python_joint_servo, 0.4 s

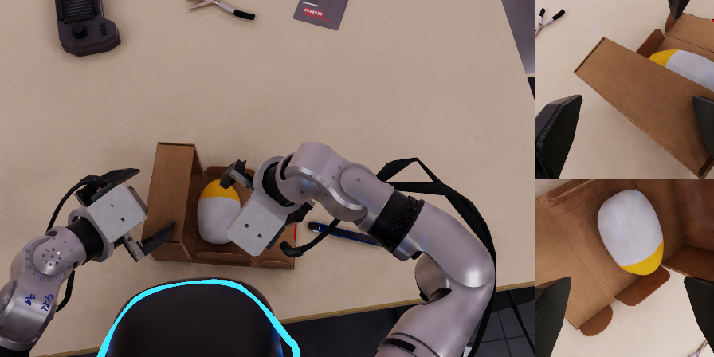R joints -66 -56 49 -8 -7 -5 70, 294 -54 93, 16 41 -90, 56 71 43, 81. L joints -29 51 -10 -35 -21 49 -33, 303 77 118, 58 -63 -52, -82 -47 -33, 81. Camera 23 -39 815, 39 -6 -92, -12 -99 1
right.servo_j([-1.154, -0.985, 0.847, -0.138, -0.127, -0.080, 1.216])
right.gripper.move(0.081)
left.servo_j([-0.500, 0.891, -0.177, -0.612, -0.371, 0.849, -0.581])
left.gripper.move(0.081)

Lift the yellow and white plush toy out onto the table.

right.servo_j([-1.181, -0.970, 0.857, -0.146, -0.153, -0.101, 1.226])
left.servo_j([-0.484, 0.901, -0.180, -0.601, -0.366, 0.863, -0.576])
left.gripper.move(0.082)
